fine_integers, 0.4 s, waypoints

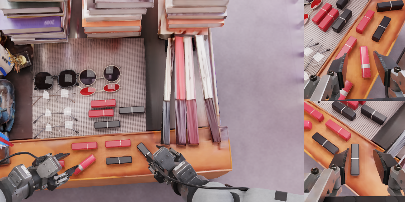R 260 26 111, 48 43 -77, 67 -74 1, 37. L 230 252 108, 40 -50 -77, -77 -64 1, 37. Camera 109 26 1384, 23 1 -97, 2 -100 0
26034,2625,11112,-25599,-9964,-9393,3716,22974,25197,10839,24469,-11485,8790,3726

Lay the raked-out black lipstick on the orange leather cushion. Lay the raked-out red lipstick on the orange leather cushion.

done
